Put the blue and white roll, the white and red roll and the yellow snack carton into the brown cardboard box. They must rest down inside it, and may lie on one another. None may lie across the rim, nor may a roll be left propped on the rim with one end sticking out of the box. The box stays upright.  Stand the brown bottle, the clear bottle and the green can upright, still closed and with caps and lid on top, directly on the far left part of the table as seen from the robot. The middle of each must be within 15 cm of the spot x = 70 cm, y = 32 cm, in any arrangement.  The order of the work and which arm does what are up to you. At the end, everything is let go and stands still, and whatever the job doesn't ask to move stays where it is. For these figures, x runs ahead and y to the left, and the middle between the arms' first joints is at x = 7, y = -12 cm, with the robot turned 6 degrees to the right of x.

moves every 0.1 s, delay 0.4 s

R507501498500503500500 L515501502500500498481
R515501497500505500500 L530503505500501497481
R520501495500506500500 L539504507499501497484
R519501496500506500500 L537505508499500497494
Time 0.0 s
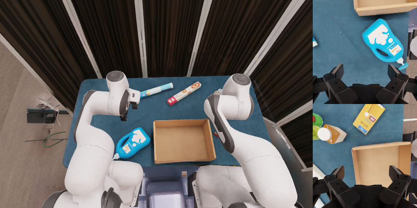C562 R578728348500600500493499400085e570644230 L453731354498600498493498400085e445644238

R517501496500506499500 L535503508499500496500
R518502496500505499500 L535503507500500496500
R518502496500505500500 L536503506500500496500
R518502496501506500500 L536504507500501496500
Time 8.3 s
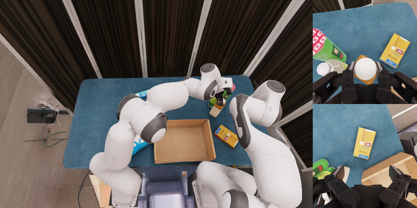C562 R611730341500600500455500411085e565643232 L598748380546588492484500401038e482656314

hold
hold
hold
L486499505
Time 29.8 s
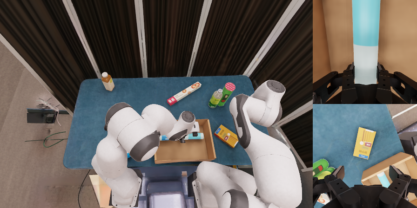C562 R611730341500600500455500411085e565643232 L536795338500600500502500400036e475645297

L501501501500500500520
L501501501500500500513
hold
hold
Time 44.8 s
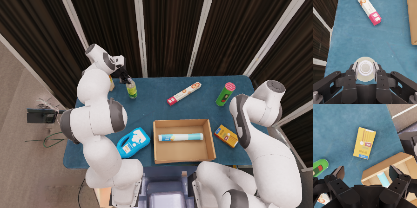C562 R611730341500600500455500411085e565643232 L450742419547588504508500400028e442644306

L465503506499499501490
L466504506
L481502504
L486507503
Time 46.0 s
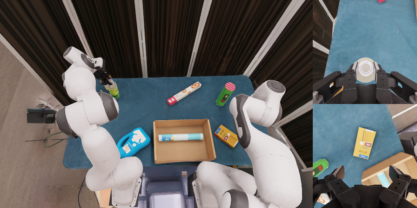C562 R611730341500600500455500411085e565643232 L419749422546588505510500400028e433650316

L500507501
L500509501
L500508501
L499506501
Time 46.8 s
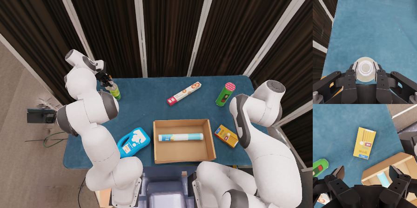C562 R611730341500600500455500411085e565643232 L419755422546588505510500400028e433651317

L499503499
L499503501
L499502501
hold
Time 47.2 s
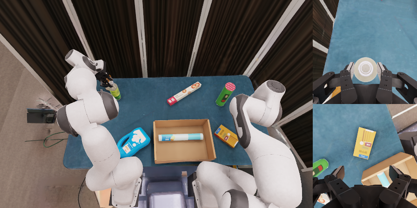C562 R611730341500600500455500411085e565643232 L419754422547588505510500401049e433651317

hold
hold
hold
hold
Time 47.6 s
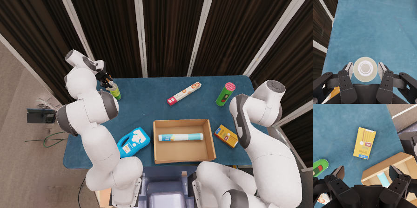C562 R611730341500600500455500411085e565643232 L419755422547588505511500401049e433651317

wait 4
L504486500
L508472500
L521473500500498502519
L530487500499497504519
L537506500499496504516
L535509502499496504507
L532506500499497503500
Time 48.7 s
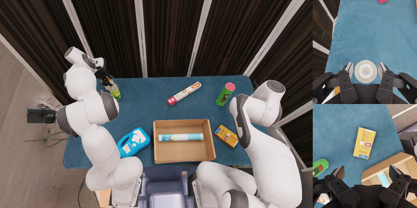C562 R611730341500600500455500411085e565643232 L421748423546588505511500401051e434650316

L533504500499497504500
L534506501500496504500
L534507501500496504500
L534507500499497503500
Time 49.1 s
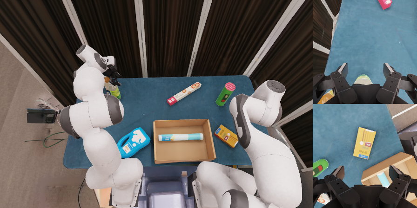C562 R611730341500600500455500411085e565643232 L435749424542591505516498401068e439647313

L533506501499497504500
L533507502499496504500
L533508502500496504500
L533508502500496503500
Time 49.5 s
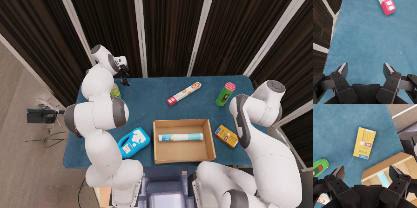C562 R611730341500600500455500411085e565643232 L450751424537593505521497402068e444646312

L533507502499496503500
L533507502499497504500
L534507503499497504500
L534507503499496504500
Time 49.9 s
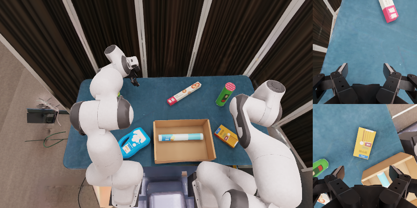C562 R611730341500600500455500411085e565643232 L466755425531595506527497404068e449647313

L533507502499496504500
L533507503500497504500
L534507503500497503500
L534507503499496503500
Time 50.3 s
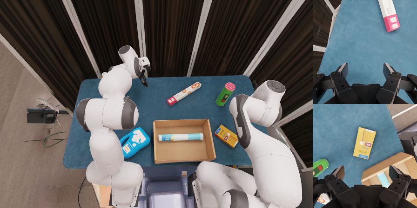C562 R611730341500600500455500411085e565643232 L479757426527596505531496405068e452648314

L533507503499496504500
L533506503499497504500
L534506503499497504500
L533507503499497504500
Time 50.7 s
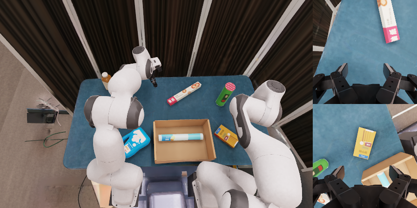C562 R611730341500600500455500411085e565643232 L493760427522597505536497407068e458651317

L533507503499497504500
L534507503499496503500
L533506503499496503500
L533506503499497504500
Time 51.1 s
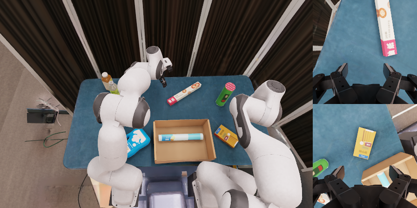C562 R611730341500600500455500411085e565643232 L510763428516599504541497409068e465655321

L534506503499497504500
L534506504499496504500
L533507503499497504500
L533507503499497504500
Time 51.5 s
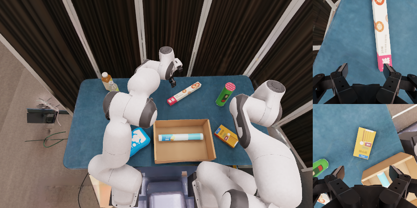C562 R611730341500600500455500411085e565643232 L522766429512599503545497411068e471660325

L535506503499497504500
L535505503499497504500
L532507503499497503500
L527508503499497503500
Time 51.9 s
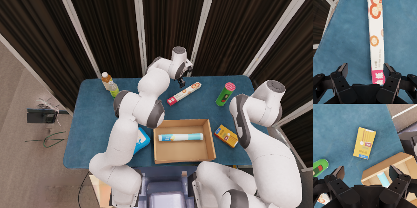C562 R611730341500600500455500411085e565643232 L538770430506600502550498413068e480669329

L518508503500498502500
L512509503
L507510501500499501500
L506511502
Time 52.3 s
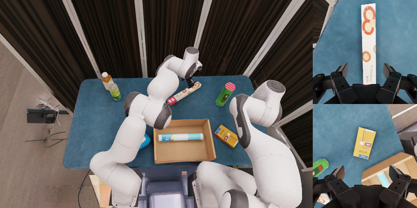C562 R611730341500600500455500411085e565643232 L551773430502600500554499416068e487679332

L506509501
L505506501
L503505500
L503504501
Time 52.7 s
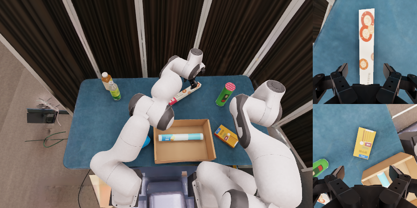C562 R611730341500600500455500411085e565643232 L555777431501600500555499416068e490685334

L503505500
L502506501
L501505501
L501503501
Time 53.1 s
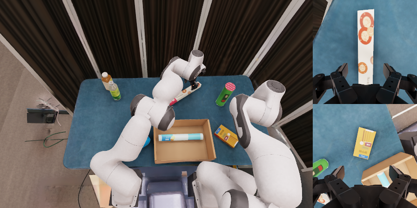C562 R611730341500600500455500411085e565643232 L556780431500600499555499416068e491688334

hold
L501498500
hold
hold
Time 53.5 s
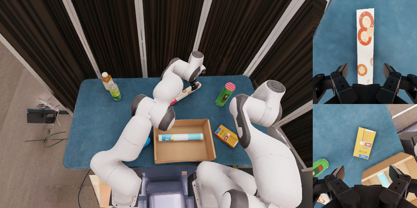C562 R611730341500600500455500411085e565643232 L556782431500600499555499416068e491689335

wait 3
L495514497
L490527494
L487536492
L490527494
L493517495
L495512496
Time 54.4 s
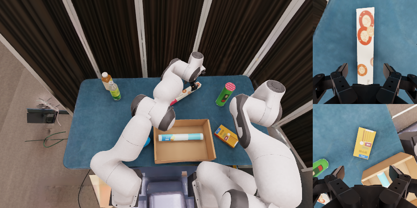C562 R611730341500600500455500411085e565643232 L555787430500600500555500417068e491689335

L495513496
L497509498
L498505499
L500502500500499500460
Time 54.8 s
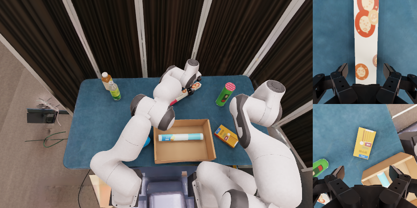C562 R611730341500600500455500411085e565643232 L551796428500600500555500417068e491688335

L500501500500499500460
L501500500500500500460
L501500500500501500460
L501500500500500500460
